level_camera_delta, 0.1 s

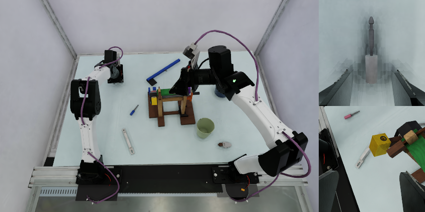R 41 642 456, -91 34 25, 39 47 79, 58. L -269 944 717, -3 84 55, 100 0 4, 37. Camera 961, -2 87 50, 100 3 0

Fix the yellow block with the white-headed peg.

R500500500500500500501 L500493500502500500499
